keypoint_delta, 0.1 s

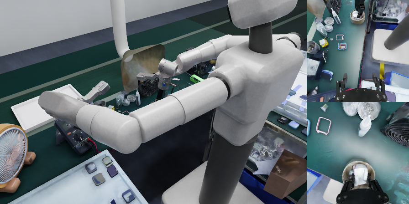R 25 805 967, -19 98 9, 42 0 91, 32. L -206 695 706, 40 79 47, 75 1 -66, 70. Camera 847, 0 63 78, 100 0 0

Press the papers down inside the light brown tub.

R500504499505500509496500491 L500500500504500498497500503
